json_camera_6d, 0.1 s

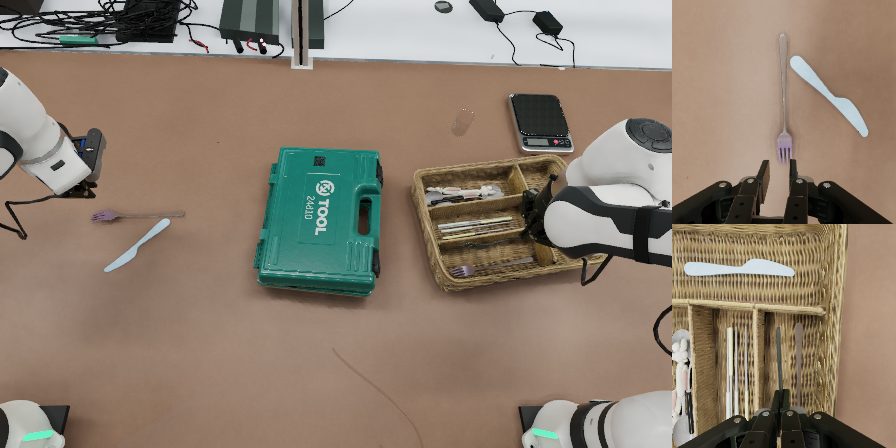R 395 20 880, -5 45 89, 27 87 -42, 4. L -510 -72 876, -6 45 89, 8 89 -45, 23. Camera 903, 6 -45 -89
{"right": {"position": [0.395, 0.020, 0.880], "rotation": [0.961, -0.224, 0.160, 0.271, 0.866, -0.420], "gripper": 0.004}, "left": {"position": [-0.510, -0.072, 0.876], "rotation": [0.995, -0.047, 0.086, 0.081, 0.890, -0.449], "gripper": 0.023}}

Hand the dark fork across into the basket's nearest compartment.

{"right": {"position": [0.393, 0.033, 0.899], "rotation": [0.965, -0.200, 0.170, 0.254, 0.870, -0.422], "gripper": 0.000}, "left": {"position": [-0.498, -0.063, 0.894], "rotation": [0.995, -0.048, 0.086, 0.081, 0.891, -0.446], "gripper": 0.023}}
